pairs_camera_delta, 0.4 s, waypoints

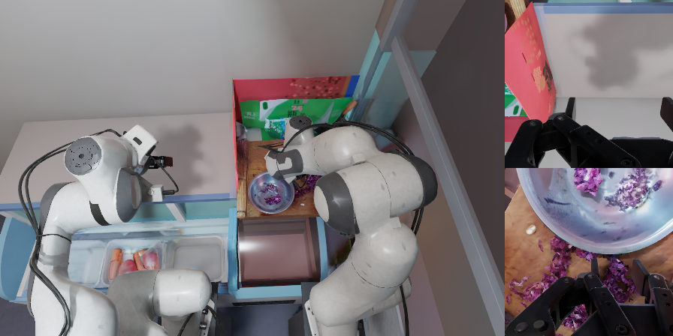R 156 24 1199, 2 49 87, -62 -68 39, 40. L -296 -11 863, 2 3 100, -100 5 2, 87. Camera 1136, -2 -51 -86

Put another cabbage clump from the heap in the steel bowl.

R: position x=+18 y=-29 z=+31 rotation rx=-1.8 ry=-0.1 rz=-0.4 grip=+1 | L: grip=+1
